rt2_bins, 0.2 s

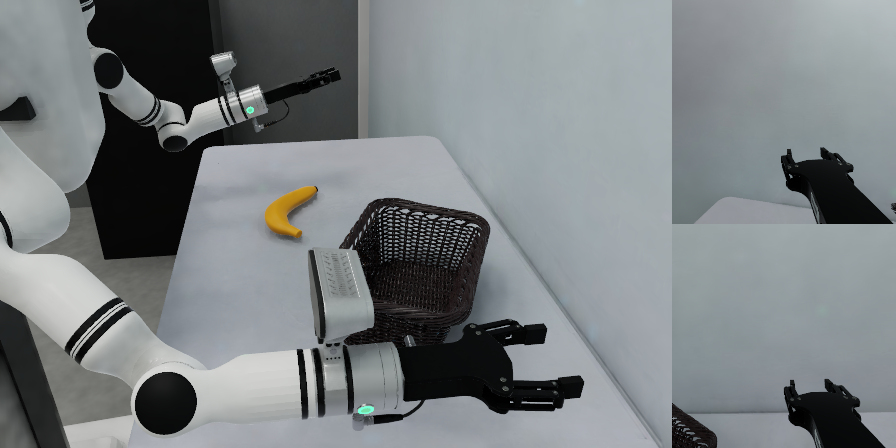R 506 -397 177, 100 -4 -1, -4 -100 -1, 62. L 440 367 240, 96 0 27, -5 -99 16, 62. Camera 257 -764 539, 14 86 -48, 98 -17 -2

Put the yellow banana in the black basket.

0 122 138 128 126 134 135 0 128 126 127 128 134 125 0
